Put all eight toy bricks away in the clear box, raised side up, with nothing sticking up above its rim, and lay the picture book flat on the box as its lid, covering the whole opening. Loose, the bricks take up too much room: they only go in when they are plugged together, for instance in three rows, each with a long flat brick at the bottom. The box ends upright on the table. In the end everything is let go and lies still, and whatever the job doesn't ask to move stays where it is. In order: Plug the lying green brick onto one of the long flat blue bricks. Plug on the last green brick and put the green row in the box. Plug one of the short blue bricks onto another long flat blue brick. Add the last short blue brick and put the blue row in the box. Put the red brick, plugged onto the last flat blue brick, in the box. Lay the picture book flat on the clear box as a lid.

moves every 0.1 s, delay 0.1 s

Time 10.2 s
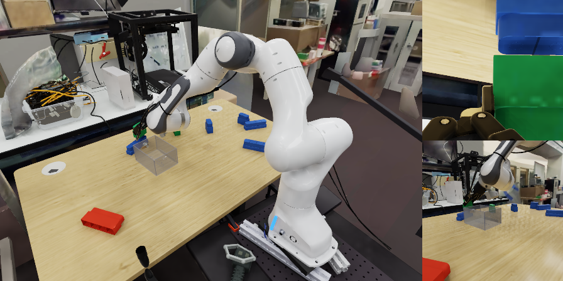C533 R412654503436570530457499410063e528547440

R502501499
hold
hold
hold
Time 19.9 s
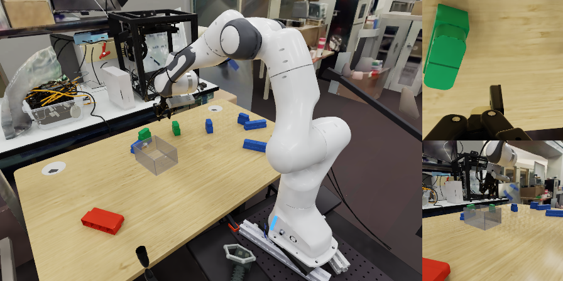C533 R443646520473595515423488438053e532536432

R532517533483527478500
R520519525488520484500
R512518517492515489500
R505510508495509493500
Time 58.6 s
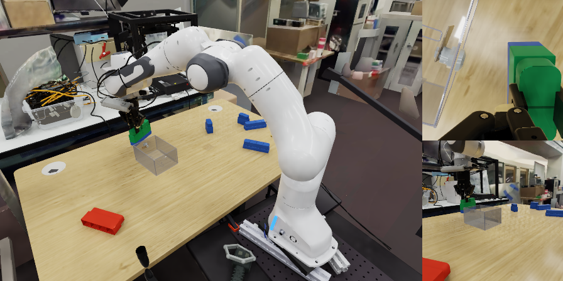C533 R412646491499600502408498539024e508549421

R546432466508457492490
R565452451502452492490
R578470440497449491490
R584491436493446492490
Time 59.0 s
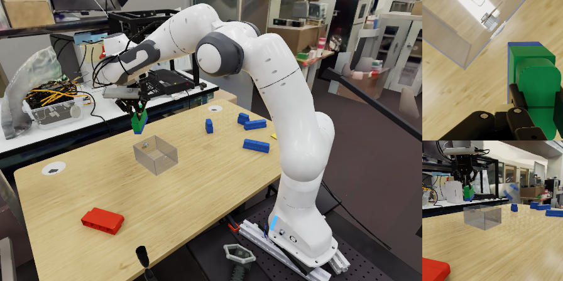C533 R421628485504599510400504501024e516535414

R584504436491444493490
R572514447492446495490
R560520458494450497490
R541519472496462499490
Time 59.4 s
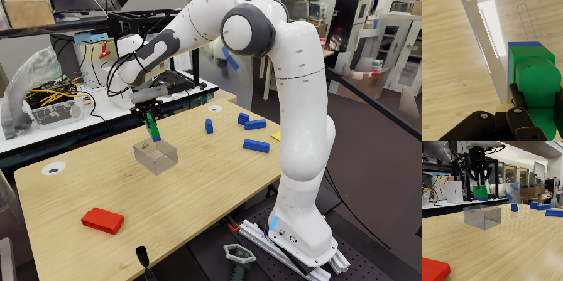C533 R441629469510599504413511451024e529522406

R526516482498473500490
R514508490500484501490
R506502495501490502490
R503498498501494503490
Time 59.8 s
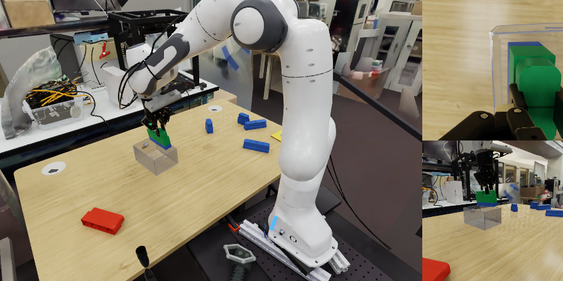C533 R449635464512599503428511431024e534519404

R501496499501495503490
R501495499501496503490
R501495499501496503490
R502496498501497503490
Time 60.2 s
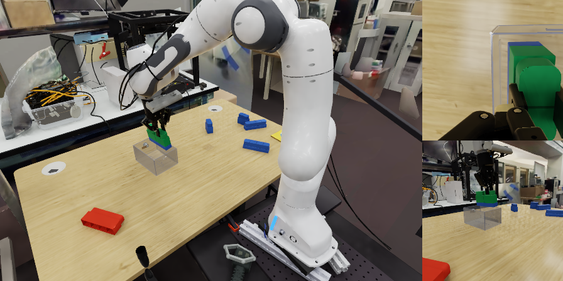C533 R449635464511599504430511430024e534519404

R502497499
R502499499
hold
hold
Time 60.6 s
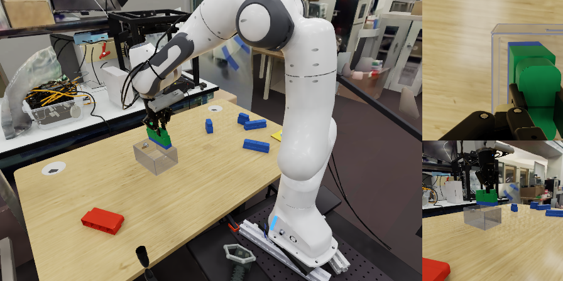C533 R450633464509599505431510428024e536518403

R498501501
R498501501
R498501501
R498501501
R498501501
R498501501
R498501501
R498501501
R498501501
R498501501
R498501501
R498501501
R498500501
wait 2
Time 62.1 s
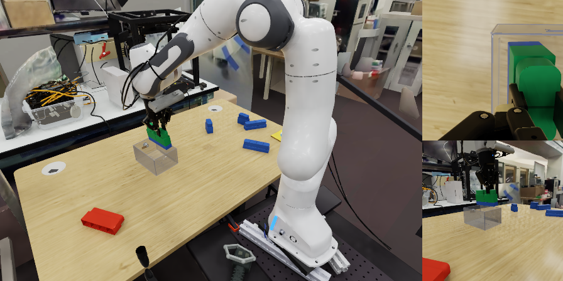C533 R450634464509599505431509428024e536518403

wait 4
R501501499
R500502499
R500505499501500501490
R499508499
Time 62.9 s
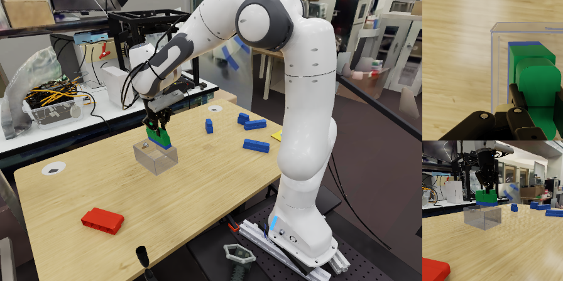C533 R450634464509600505431509428024e536518403

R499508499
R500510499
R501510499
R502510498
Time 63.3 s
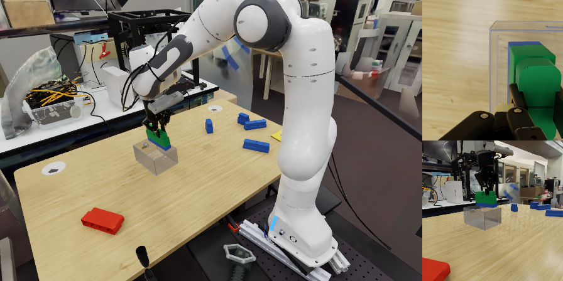C533 R449636464508600505431509428024e535518403

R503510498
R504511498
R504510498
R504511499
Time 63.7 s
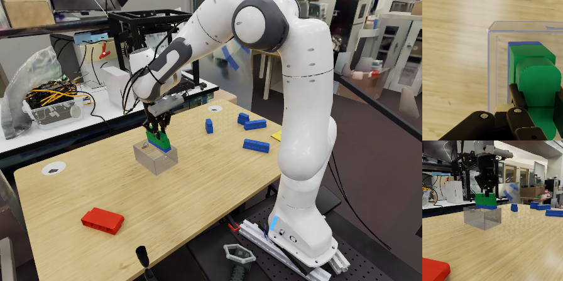C533 R449638464508600504431509428024e534519404

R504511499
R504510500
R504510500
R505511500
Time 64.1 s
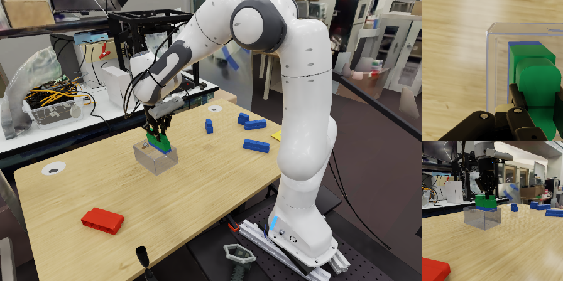C533 R449641464508600504432509428024e533520405

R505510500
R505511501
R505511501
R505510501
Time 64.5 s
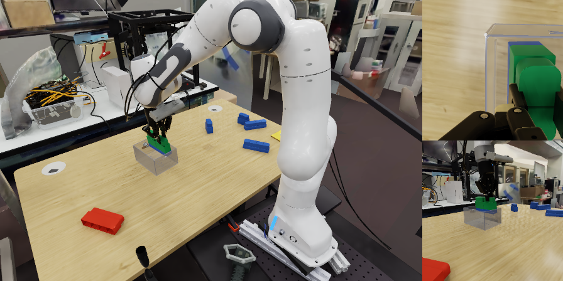C533 R449643464508600504432509427024e533520405

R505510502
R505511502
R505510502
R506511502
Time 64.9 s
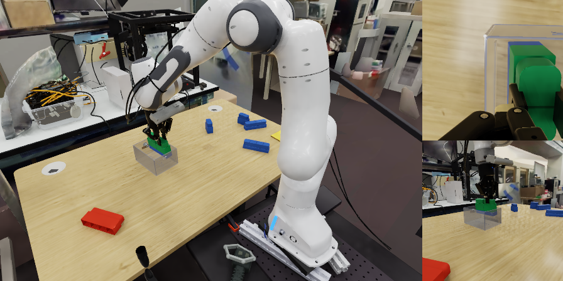C533 R449646464508600504432509427024e532521406

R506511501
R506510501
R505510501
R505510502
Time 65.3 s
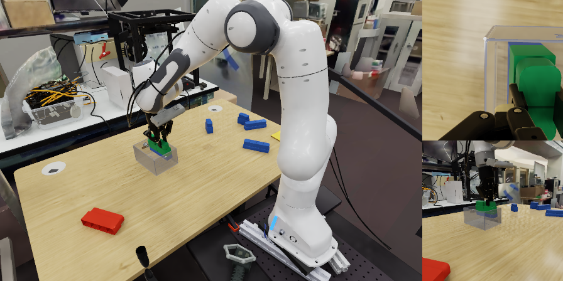C533 R450649464508600504432509427024e531522407

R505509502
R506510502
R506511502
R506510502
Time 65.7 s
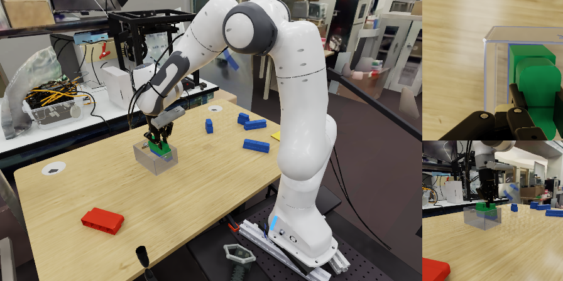C533 R450651464508600504432509427024e530522407

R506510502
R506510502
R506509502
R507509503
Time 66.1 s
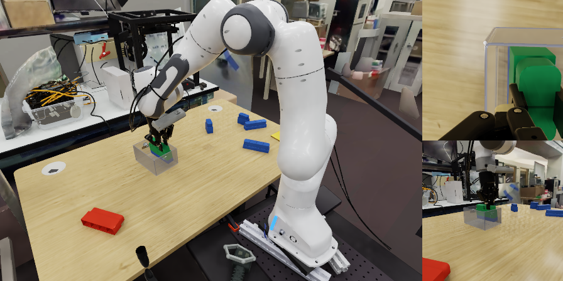C533 R450654465508600504432509427024e529523408

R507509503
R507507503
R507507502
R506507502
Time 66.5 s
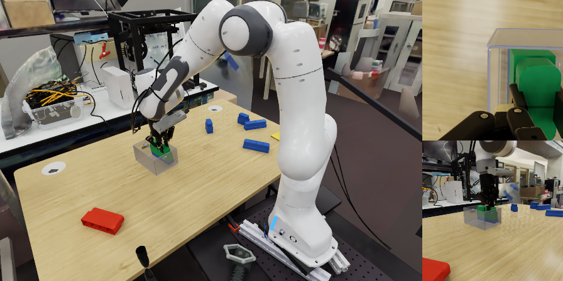C533 R450656465508600504432509427024e528524409

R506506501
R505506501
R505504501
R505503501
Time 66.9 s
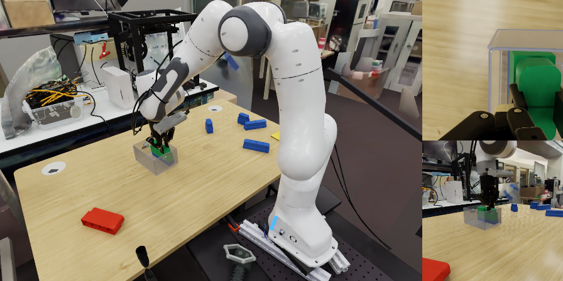C533 R451657465508600505432509427024e528524409

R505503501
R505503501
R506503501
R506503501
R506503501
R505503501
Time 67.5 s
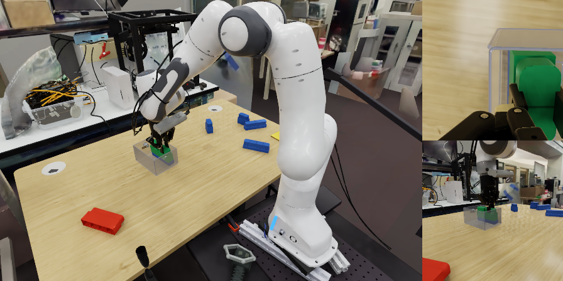C533 R451657465508600505432509428024e528524409

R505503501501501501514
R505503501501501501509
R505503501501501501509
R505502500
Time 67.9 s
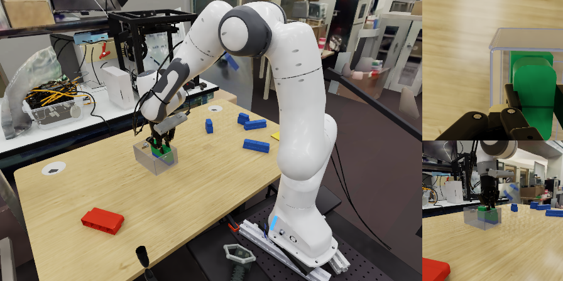C533 R451658466507600505431509428032e528524409

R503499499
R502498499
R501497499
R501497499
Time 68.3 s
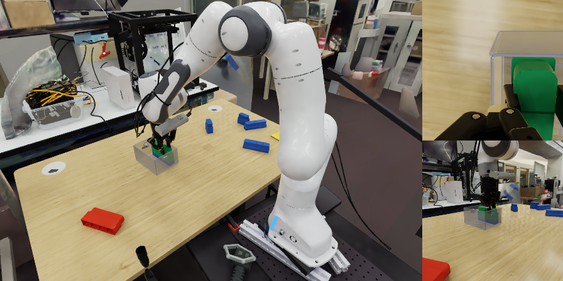C533 R452658466507600506431509428033e528524409

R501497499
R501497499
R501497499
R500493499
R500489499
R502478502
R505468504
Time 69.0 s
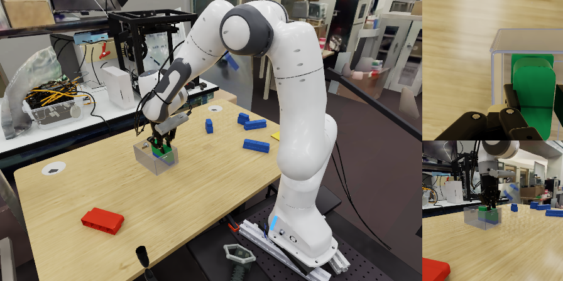C533 R451656466506600506431509428033e529523409

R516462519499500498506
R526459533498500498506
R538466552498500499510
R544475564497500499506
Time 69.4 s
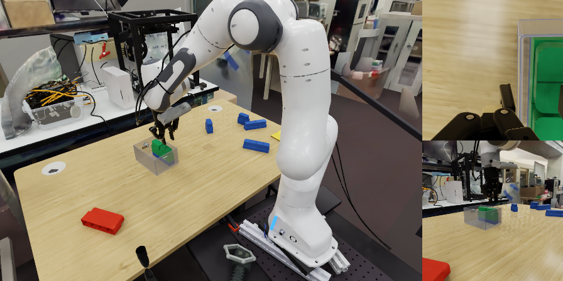C533 R456646472506599508429510430040e534520407

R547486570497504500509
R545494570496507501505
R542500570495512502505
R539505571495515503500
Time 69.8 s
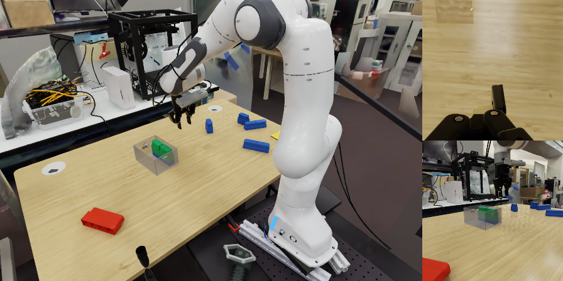C533 R473640494506599509424510436050e539519411

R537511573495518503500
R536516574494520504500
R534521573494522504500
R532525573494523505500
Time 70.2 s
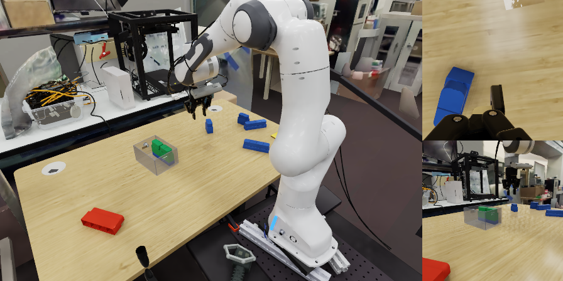C533 R488641515504600506412506453051e540522419

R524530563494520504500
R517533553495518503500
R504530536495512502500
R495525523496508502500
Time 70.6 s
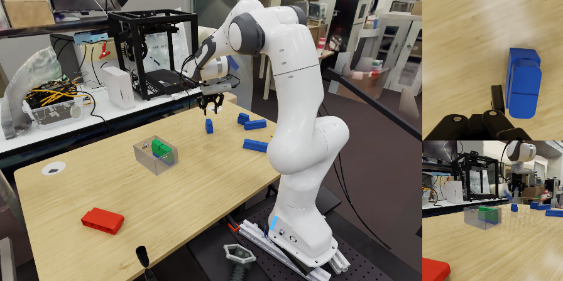C533 R500647532501600504404502473051e539529429

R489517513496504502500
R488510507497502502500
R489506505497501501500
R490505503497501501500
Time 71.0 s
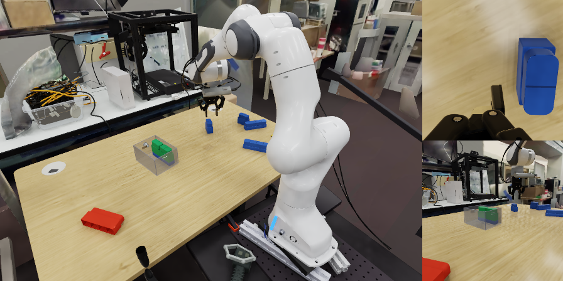C533 R501651536501600503403502477051e538533433

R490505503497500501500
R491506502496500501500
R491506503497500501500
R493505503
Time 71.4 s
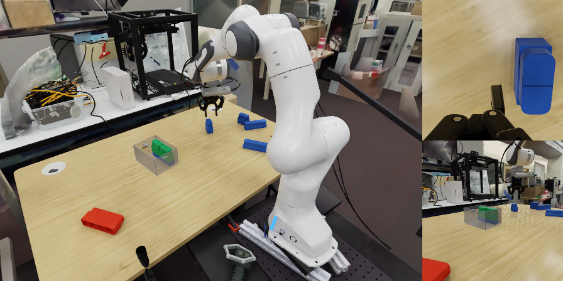C533 R500651536500600501402501478051e538534434

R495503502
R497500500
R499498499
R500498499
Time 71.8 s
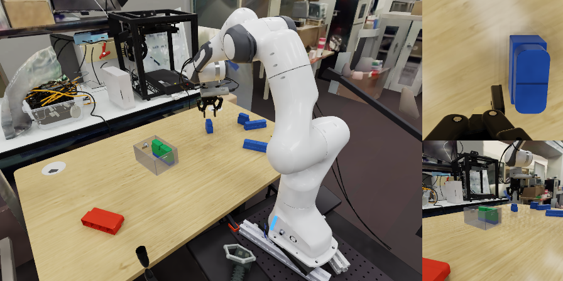C533 R498653537500600500402500479051e536536436

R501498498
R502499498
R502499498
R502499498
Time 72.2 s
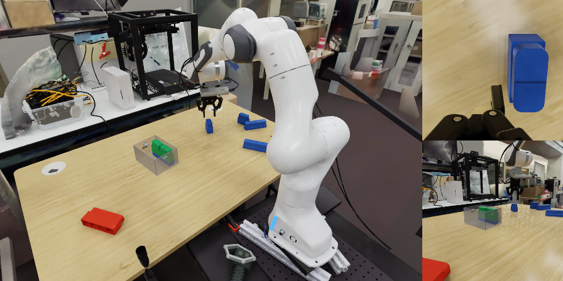C533 R498652537500600500402500478051e536536436

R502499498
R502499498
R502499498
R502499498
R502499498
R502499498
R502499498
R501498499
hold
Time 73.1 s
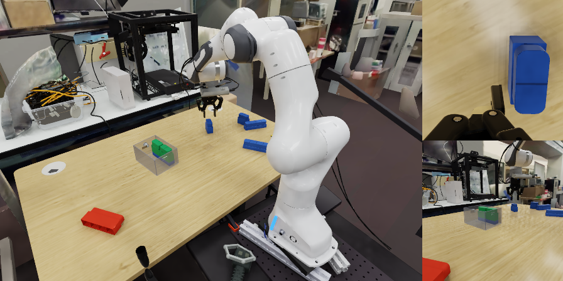C533 R498652537500600500402500478051e537536436

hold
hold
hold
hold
